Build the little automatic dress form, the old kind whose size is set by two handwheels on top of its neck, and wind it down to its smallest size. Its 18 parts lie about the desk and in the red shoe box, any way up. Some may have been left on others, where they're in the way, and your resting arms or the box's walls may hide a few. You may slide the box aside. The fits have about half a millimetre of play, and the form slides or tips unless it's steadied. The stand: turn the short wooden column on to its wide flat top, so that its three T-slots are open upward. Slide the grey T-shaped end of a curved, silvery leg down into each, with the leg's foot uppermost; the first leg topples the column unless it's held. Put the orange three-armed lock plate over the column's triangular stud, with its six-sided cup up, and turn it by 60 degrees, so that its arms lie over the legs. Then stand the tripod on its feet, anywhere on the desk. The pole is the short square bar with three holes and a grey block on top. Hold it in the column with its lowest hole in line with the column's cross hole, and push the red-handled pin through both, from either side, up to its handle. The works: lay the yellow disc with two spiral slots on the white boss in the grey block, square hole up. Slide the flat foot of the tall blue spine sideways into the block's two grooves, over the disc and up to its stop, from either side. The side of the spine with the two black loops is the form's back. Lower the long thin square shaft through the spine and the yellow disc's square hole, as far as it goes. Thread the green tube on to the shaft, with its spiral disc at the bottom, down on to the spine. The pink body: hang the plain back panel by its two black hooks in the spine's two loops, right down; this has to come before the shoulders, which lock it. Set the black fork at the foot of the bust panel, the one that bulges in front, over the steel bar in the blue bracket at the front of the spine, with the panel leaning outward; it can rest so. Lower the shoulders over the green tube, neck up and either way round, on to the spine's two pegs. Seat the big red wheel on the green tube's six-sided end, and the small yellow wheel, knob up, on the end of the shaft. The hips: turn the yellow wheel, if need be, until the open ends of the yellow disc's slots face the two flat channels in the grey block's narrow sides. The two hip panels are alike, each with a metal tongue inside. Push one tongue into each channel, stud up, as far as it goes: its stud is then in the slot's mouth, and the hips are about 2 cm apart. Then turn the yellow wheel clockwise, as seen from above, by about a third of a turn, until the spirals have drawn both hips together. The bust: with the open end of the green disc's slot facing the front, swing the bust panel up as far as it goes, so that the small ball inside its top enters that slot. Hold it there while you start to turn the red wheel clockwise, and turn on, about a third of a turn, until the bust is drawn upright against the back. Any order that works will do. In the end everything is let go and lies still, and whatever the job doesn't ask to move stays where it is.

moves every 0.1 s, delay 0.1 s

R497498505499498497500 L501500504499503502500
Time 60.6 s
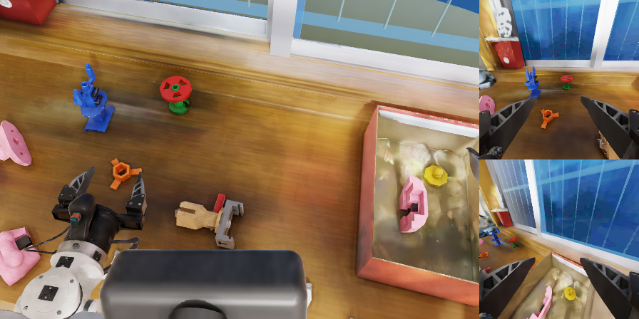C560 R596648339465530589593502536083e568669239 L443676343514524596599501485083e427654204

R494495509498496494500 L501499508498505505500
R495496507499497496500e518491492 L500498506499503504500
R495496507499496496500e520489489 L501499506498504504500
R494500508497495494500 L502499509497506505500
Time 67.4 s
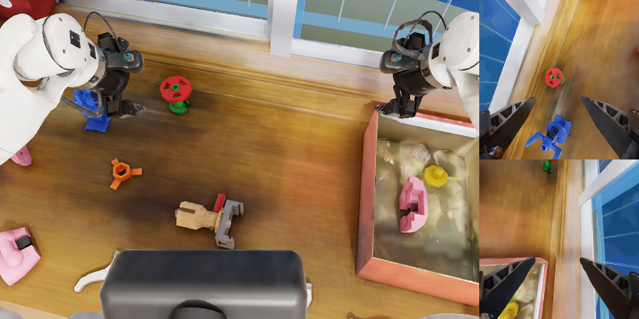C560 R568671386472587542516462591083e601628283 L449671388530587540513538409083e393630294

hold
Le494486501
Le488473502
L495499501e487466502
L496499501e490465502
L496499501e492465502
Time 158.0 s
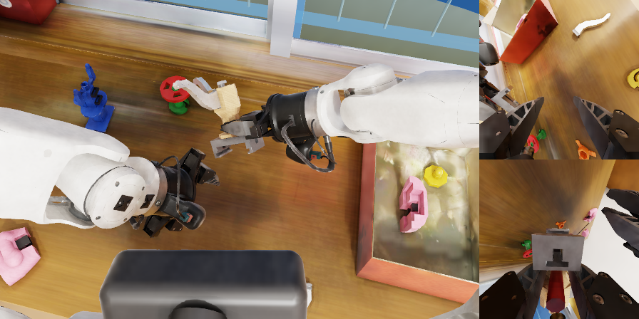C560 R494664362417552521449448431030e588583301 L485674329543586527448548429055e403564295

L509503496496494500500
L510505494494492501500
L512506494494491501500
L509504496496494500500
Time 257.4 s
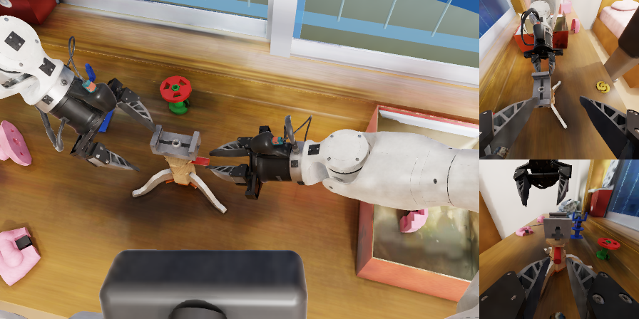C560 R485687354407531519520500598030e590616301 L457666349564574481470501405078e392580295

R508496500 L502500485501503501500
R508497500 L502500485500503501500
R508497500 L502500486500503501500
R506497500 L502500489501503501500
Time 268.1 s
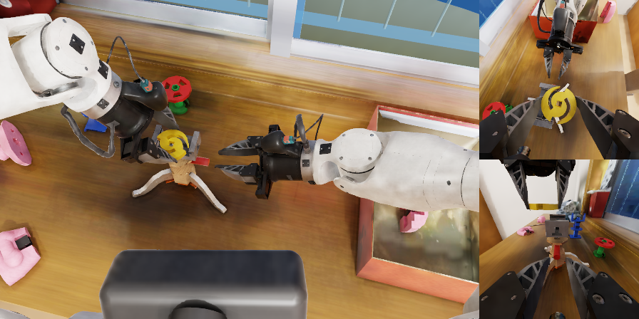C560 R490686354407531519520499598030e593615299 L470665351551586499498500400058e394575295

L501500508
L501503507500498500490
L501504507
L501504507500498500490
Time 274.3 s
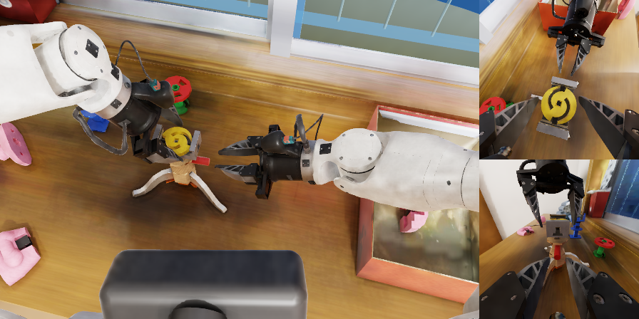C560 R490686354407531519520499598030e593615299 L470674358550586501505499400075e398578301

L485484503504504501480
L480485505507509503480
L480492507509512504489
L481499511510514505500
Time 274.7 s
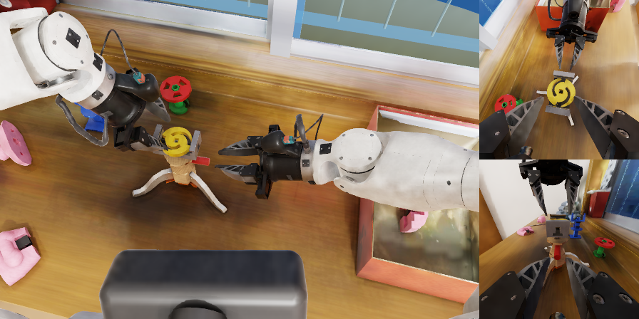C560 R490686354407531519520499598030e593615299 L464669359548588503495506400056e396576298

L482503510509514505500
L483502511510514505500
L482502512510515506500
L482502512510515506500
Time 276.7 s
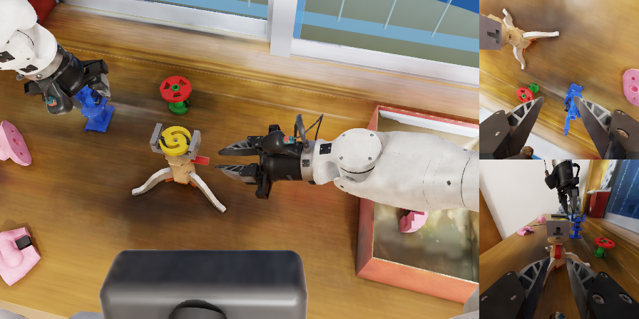C560 R490686354407531519520499598030e593615299 L427674382515597521403519485055e397577300

L490501506502509504500
L493501506502507503500
L490502507503510505500e506497504
L490502506502510505500e507495504
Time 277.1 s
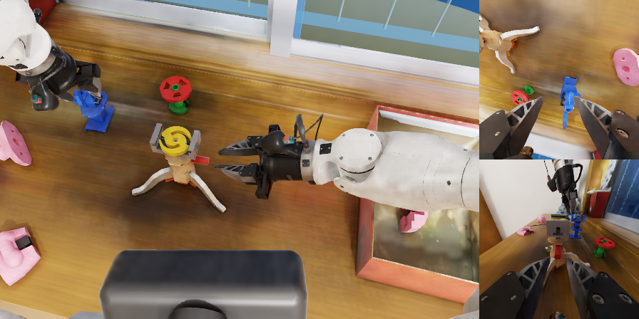C560 R490686354407531519520499598030e593615299 L422675385511597523401511502055e397579300

L494500504501505503500
L496500503501504502500
L495501503501506502500
L494501503501506503500
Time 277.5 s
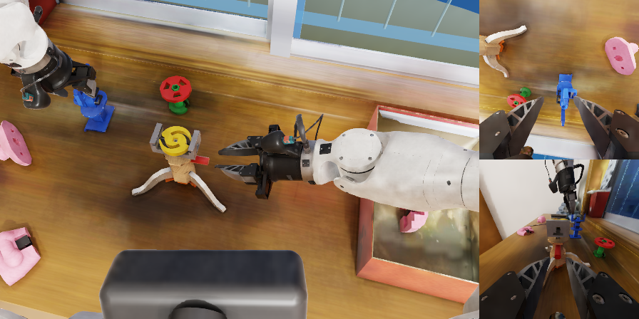C560 R490686354407531519520499598030e593615299 L419675387508597524401505512055e399578302

L494501504501505503500e509493504
L496501504501505502500e511492505
L494499504502505503500
L497500501
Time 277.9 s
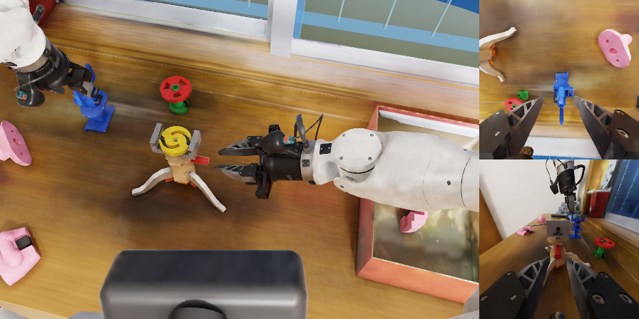C560 R490686354407531519520499598030e593615299 L417675389506597525402501520055e402576303

hold
hold
hold
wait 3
L500504501500499500474
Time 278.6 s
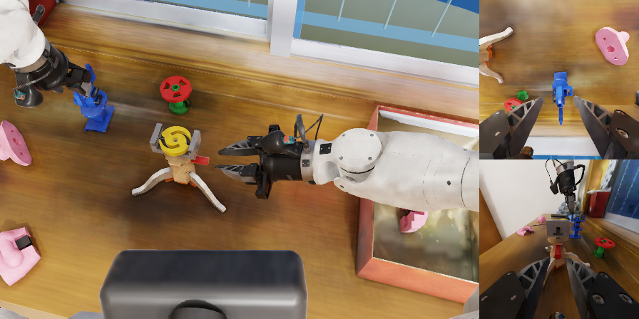C560 R490686354407531519520499598030e593615299 L417675389506597525402500522055e402576303

L500508501500498500474
L500515502500498501486
L500518503
L501513502e509502507
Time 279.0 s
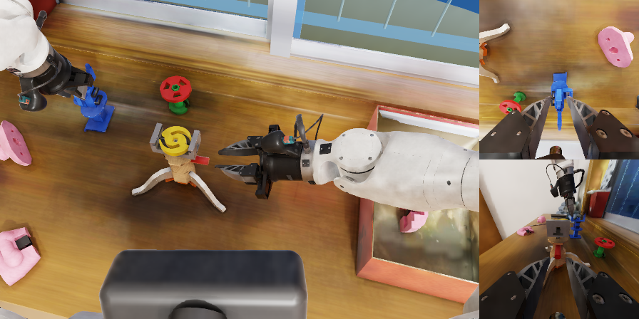C560 R490686354407531519520499598030e593615299 L416680389505597526402500519030e402578304

L501509503500499500500e509500507
L500509504
L499511502
L500509502
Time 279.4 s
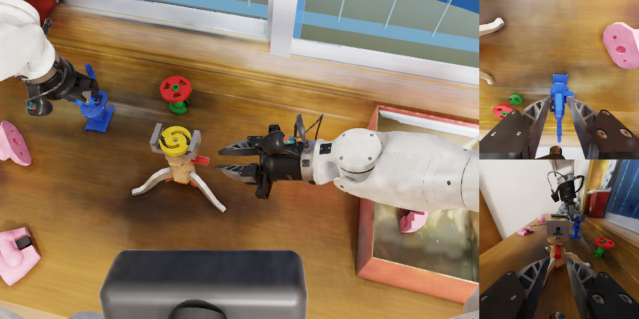C560 R490686354407531519520499598030e593615299 L416684390504597526402500518030e405580307

L501505503
L502505503
L502506503
L502507502
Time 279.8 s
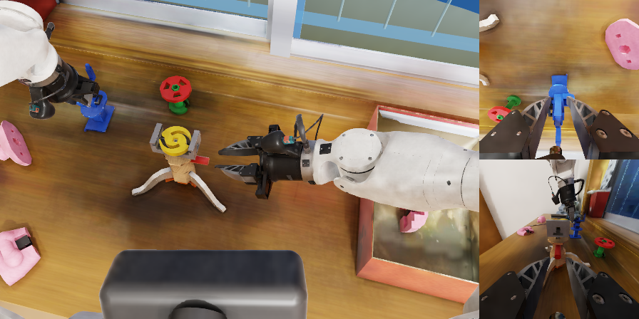C560 R490686354407531519520499598030e593615299 L416687391504597526402499518030e405581308

L501505502
L502502502
L502500502e505498503
L502499501500500501470e505497502
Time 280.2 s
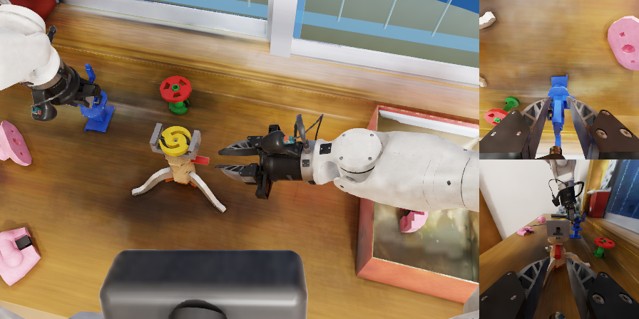C560 R490686354407531519520499598030e593615299 L417689391504597526402500518030e406583309

L500499501500500501470
L501500500500500500485
L501500500500501500491
L501500500500501500491
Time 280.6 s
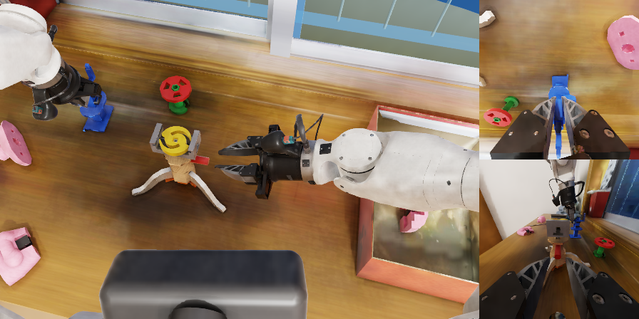C560 R490686354407531519520499598030e593615299 L416689391503597526402499518010e407582309

L501500500500500500491
hold
hold
hold
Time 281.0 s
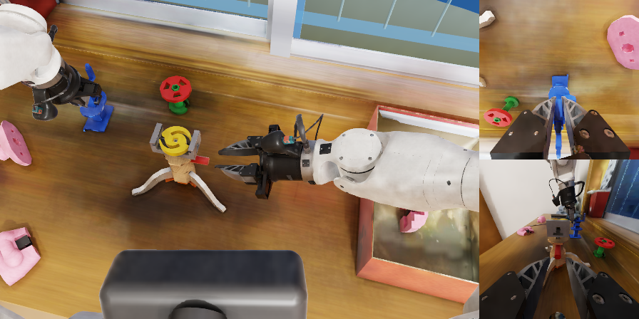C560 R490686354407531519520499598030e593615299 L416689391503597526402499518010e407582309

hold
L501494500
L501488500
L500489501
R495501501500500501519 L501492496500498500491
R490502502500500502519 L503491491500497500491
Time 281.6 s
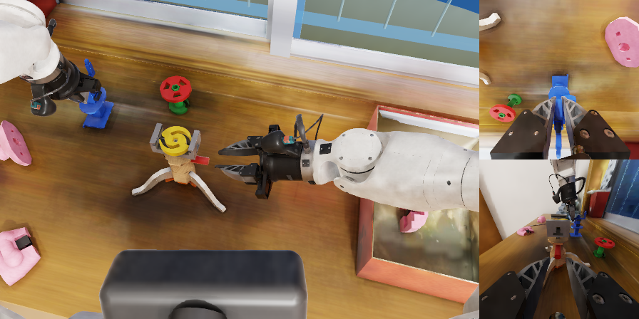C560 R489686354407531519520499598035e593615299 L417685391503597526402499518010e407580308

R488503502500499503511 L504489490500497500491
R489503502 L505490491500496499491
R489503502499500502500 L505491491500496499491
R488502502499500503500 L504490491500497500491
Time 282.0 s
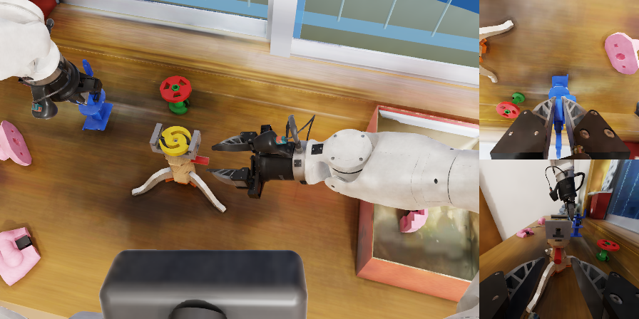C560 R485687355406528519519500598049e590617301 L419681387503597526401499512010e405575305

R491503501 L503492493e502489495
R496502500 L504495492500497500491e503489496
L506496490500495500491
L506495488500495500491
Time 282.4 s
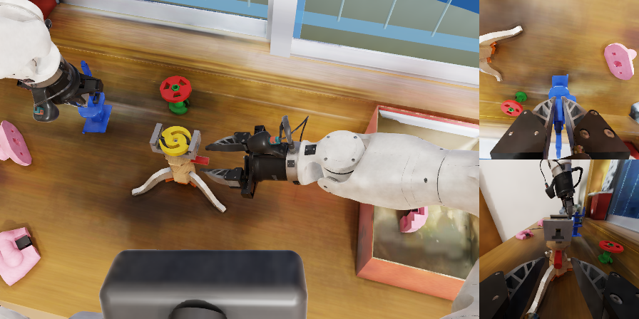C560 R483687355405527518519501598049e588619303 L420679384501597526400499507010e405571303

L506495488500496500491
L506495488500496500491
L506495488500495500491
L506495488500495500491
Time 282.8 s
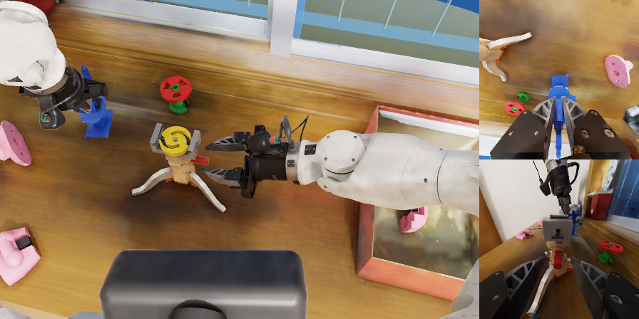C560 R482687355405526518519501598049e588619303 L423677379499597526400499500010e404568300

L505496489500496500491
L505496490501496500491
L506495489501495500491
L507495488500495500491
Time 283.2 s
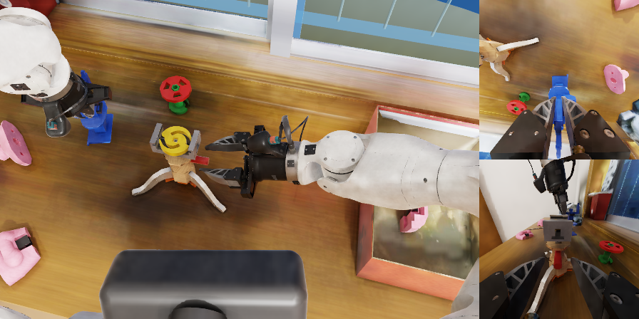C560 R482687355405526518519501598049e588619303 L425675374498596526400499493010e404565297

L507495488500495500491
L507495489500495500491
L507495489500495500491
L507495489500495500491
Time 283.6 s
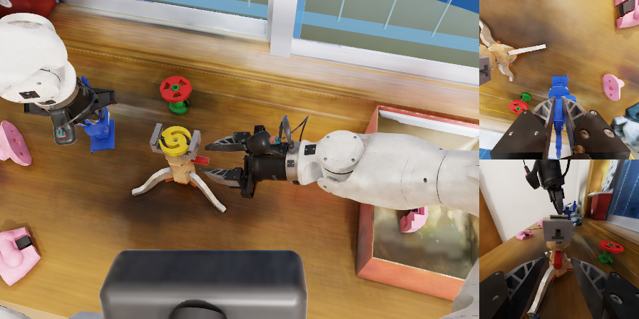C560 R482687355405526518519501598049e588619303 L428673369496596526401500485010e404562295

L504497493
L504496493500498500491
L506495491500495501491
L508494490500494500491
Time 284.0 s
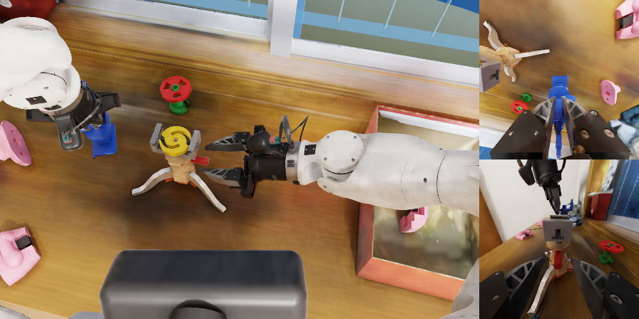C560 R482687355405526518519501598049e588619303 L430671365494597525402500479010e404560293

L509494490500495500491
L508494490501495500491
L509494490501495500491
L506496492500496500491
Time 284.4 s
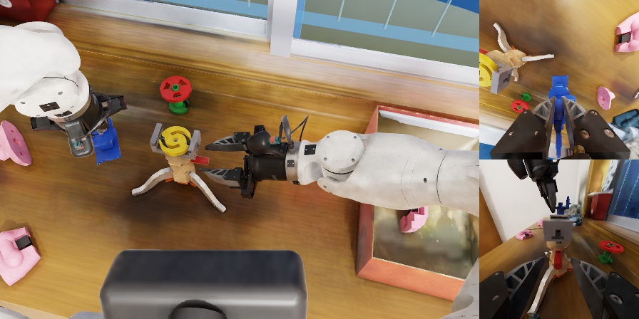C560 R482687355405526518519501598049e588619303 L433669361492597525405500470010e406557291

L506496493500496500491
L508494492500494500491
L510493491500494500491
L509494491500495501491
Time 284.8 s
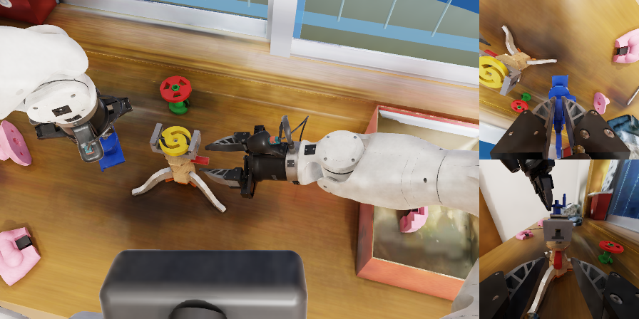C560 R482687355405526518519501598049e588619303 L436668357491597524407500462010e407556290

L508494490500494501491
L508494491501495500491
L509494492501495500491
L509494491500493500491
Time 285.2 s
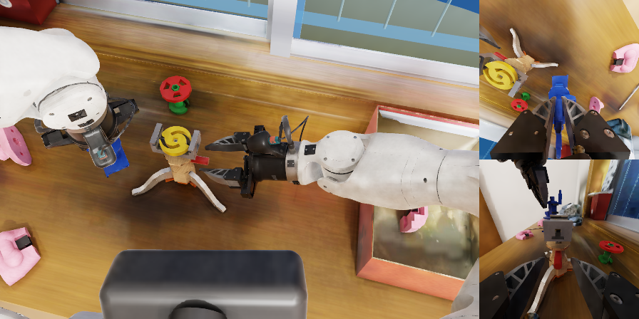C560 R482687355405526518519501598049e588619303 L440665353488597523411500454010e408553289

L510494492500493500491
L510494492500494500491
L510494492501494500491
L506495495501496500491
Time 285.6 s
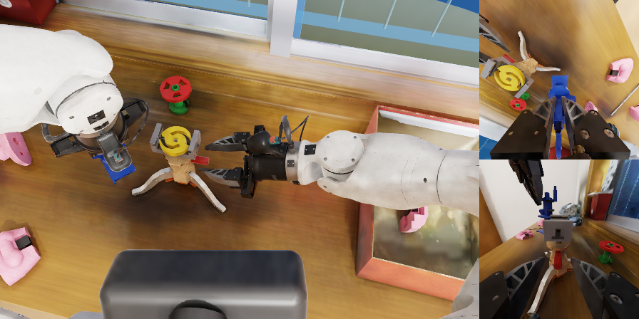C560 R482687355405526518519501598049e588619303 L443663349486597522416500445010e410552288

L507495495500495500491
L509494494500493500491
L511494493500493501491
L510494493500493501491
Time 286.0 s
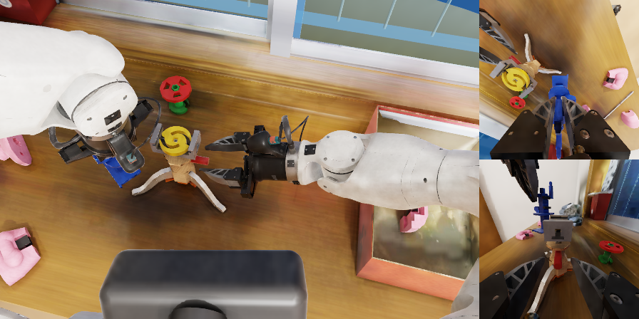C560 R482687355405526518519501598049e588619303 L447661346484597520422500437010e412550288

L510494494501494500491
L510494494501493500491
L511494494500492500491
L512493495500492500491
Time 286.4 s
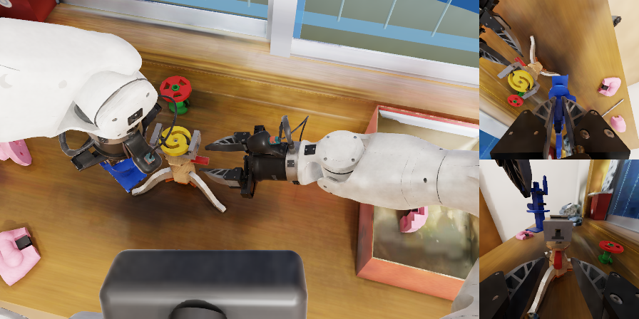C560 R482687355405526518519501598049e588619303 L451659342482597518430500429010e415549288

L512493496501492500491
L509495498501494500491
L509495498500494500491
L511494498500492500491
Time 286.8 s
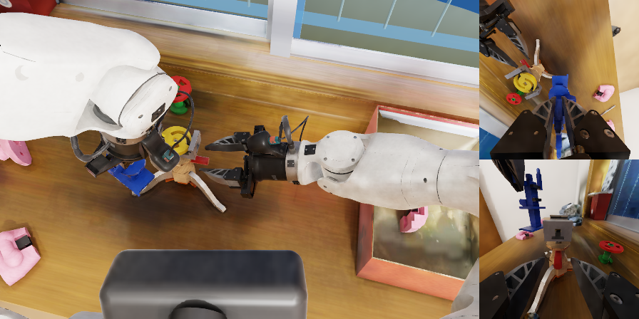C560 R482687355405526518519501598049e588619303 L455657340480597516438500422010e418548289

L513493498501491500491
L512494498501491500491
L507496500500495500491
L508496501500495500491
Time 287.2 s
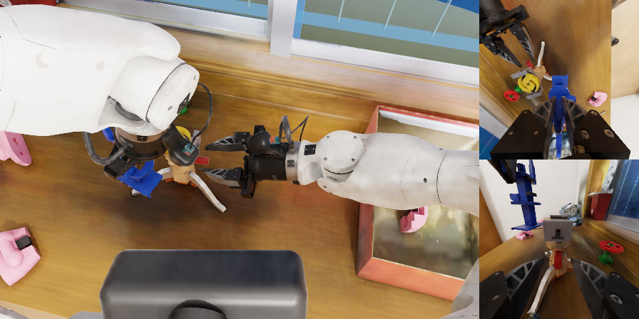C560 R482687355405526518519501598049e588619303 L459654338478597514448500415010e422547290

L512494500501492500491
L513493501501491500491
L512494501500492500491
L508496502500495499491
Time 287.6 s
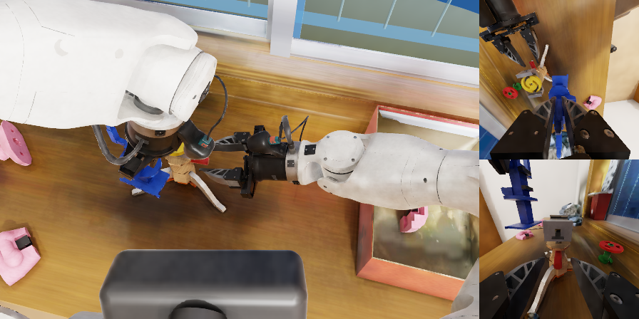C560 R482687355405526518519501598049e588619303 L464652338477597511458500409010e425547291

L507497502501495499491
L508497502501494500491
L509496504501494500491
L508496504500495500491
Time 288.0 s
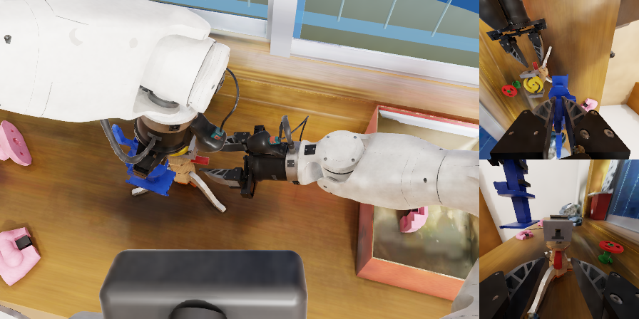C560 R482687355405526518519501598049e588619303 L467651338476597509466501406010e428547293

L507497503500495500491
L507497502501496500491e513495498
L506497502501496500491e514494496
L504497504501497500491
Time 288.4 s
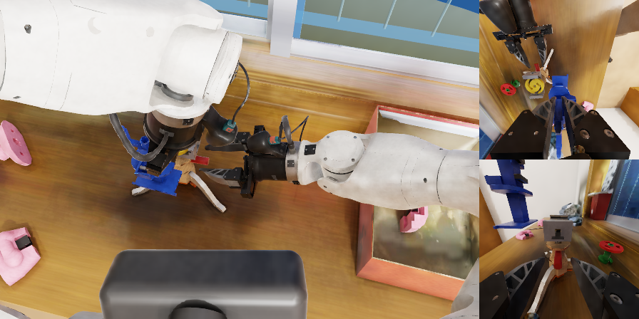C560 R482687355405526518519501598049e588619303 L470650338476597507472500404010e431547293

L503498506
L503498506500498500491
L503499505e510497498
L502499505501498500491e511496496
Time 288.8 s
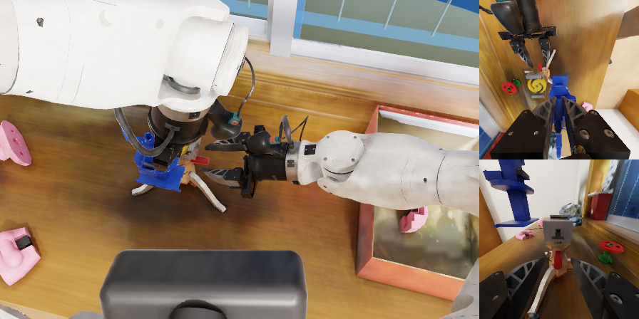C560 R482687355405526518519501598049e588619303 L471649339476597506475500403010e434546293

L502498506
L502498506
L503498505500498500491
L503499504
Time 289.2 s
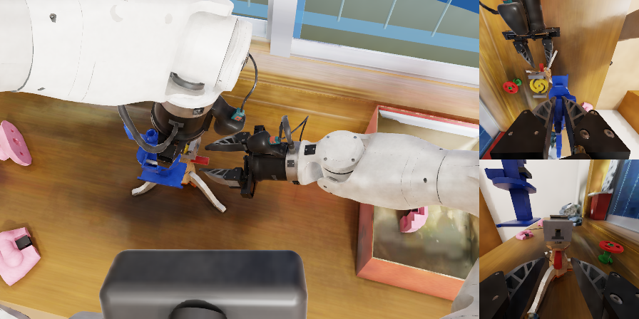C560 R482687355405526518519501598049e588619303 L472649340476597507477501403010e437545292

L503499505e510498498
L502499505501498500491e510497497
L502498507
L501498505
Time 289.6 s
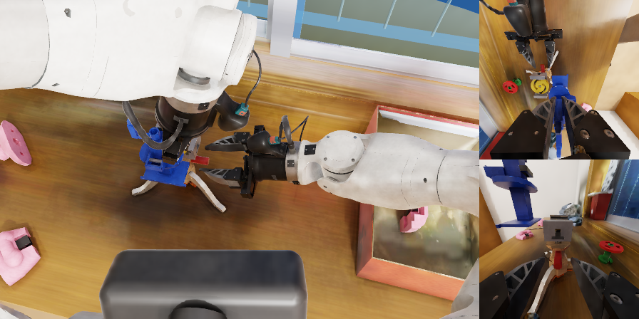C560 R482687355405526518519501598049e588619303 L473649341475597506479501402010e440545292

L501499503
hold
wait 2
R495501501501500500492
R490502503501501500492
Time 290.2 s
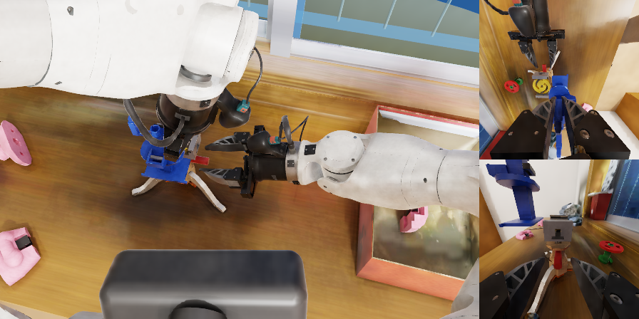C560 R482687355405526518519501598048e588619303 L473649342475597506480501402010e440545292

R489503503501501500495
R490503503
R491503503
R492502503
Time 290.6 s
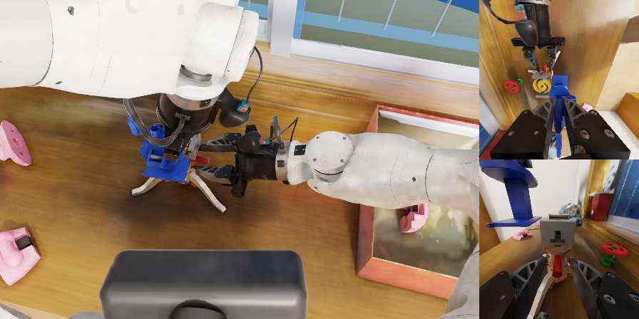C560 R478688356405526519520500598042e585620305 L473648342475597506480501402010e440545292

R493503502
R495502502
R495502502
R495502502
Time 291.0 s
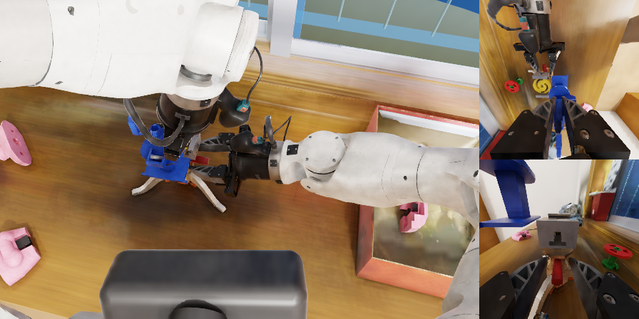C560 R475689357405526519520499598042e583621306 L473648342475597506480501402010e440545292

R495502501
R496502502
R496502502
R496501502500501500500
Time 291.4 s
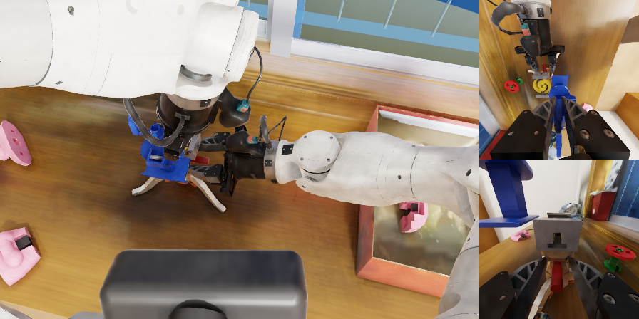C560 R473689357405526519520499598042e581622307 L473648342475597506480501402010e440545292

R497501501
R497501501
R496502501
R498501501
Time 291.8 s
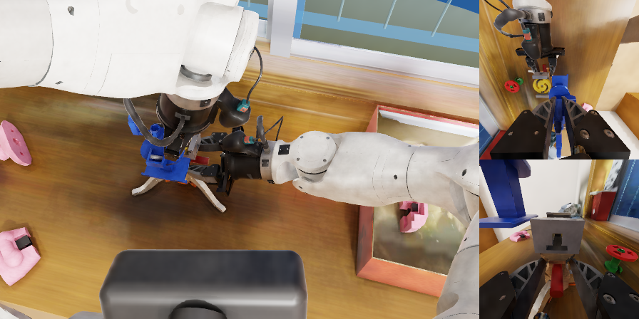C560 R471690358405526520520499598042e580622307 L473648342475597506480501402010e440545292

R498501501
R497502502
R496502502
R497502501
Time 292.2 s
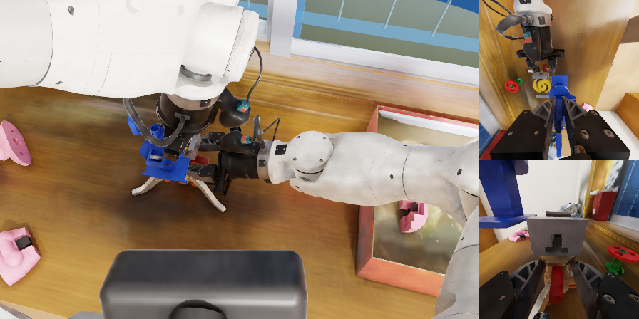C560 R470690358405526520520499598042e579623308 L473648342475597506480501402010e440545292

R497501501
R498501501
hold
hold
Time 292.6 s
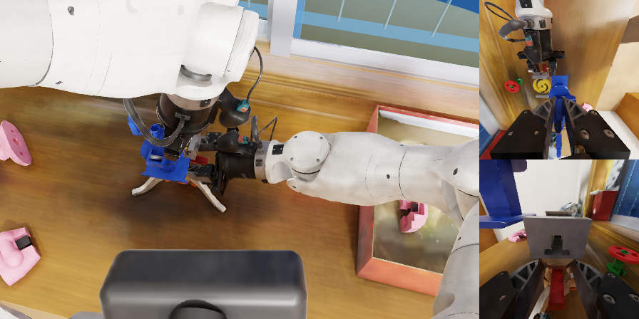C560 R469690358405526520520499598042e578623308 L473648342475597506480501402010e440545292

R500501501500501500460
R500501501500501500460
R499500500500500500471
R500500500500500500471
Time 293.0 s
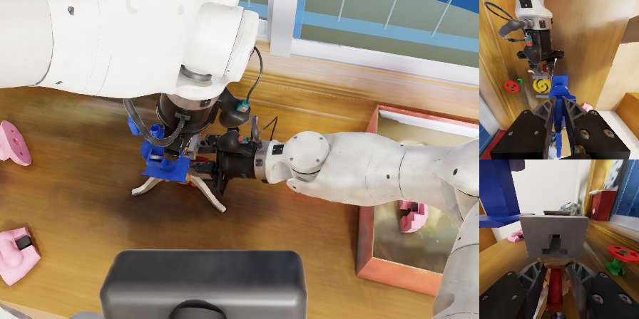C560 R469690359406526521521499598030e578623308 L473648342475597506480501402010e440545292

R500500499500500500471
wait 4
L499500501
L499500502
L498500503499502500491
L498500505
L499500506
L501500505
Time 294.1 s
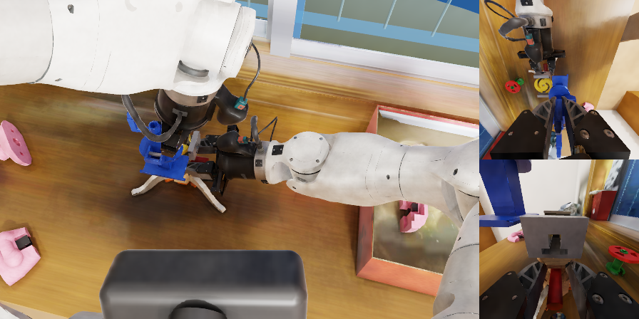C560 R469690358406526521521499598030e578623308 L473649344475597506478500402010e440545293

L501500503
hold
hold
hold
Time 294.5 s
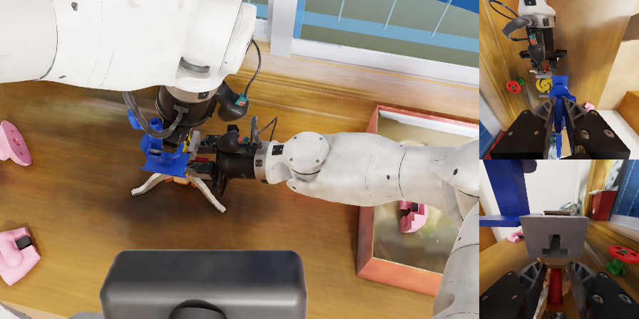C560 R469690358406526521521499598030e578623308 L473649345475597506478500402010e441546293

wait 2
L500500501
L500500502500501501491
L501500503
L502500505
L501499506
L501499506
